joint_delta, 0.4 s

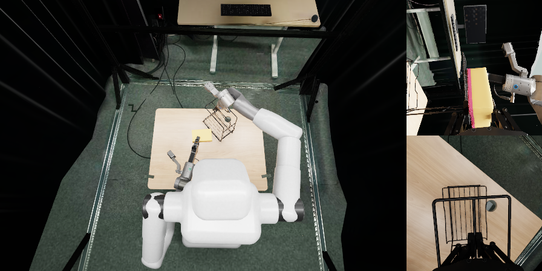R joints 83 14 -93 -64 109 65 -30, 557 -17 282, 29 10 -95, 63 -77 11, 4. L joints 44 9 15 -123 -87 -2 -12, 350 95 316, 96 -27 0, 0 0 100, 29. Camera 1 48 1345, 34 2 -94, 1 -100 -1

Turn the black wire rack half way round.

R496415500577767390223496 L500500500500500500500489
